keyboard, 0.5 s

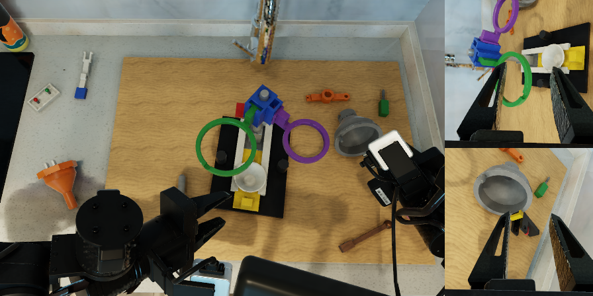R 279 547 201, 0 57 82, 77 -52 37, 33. L -6 476 93, 73 48 49, -8 76 -64, 36. Camera 706, 0 93 36, 100 0 0

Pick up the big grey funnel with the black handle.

R> d14 f41 w41 e3 l4
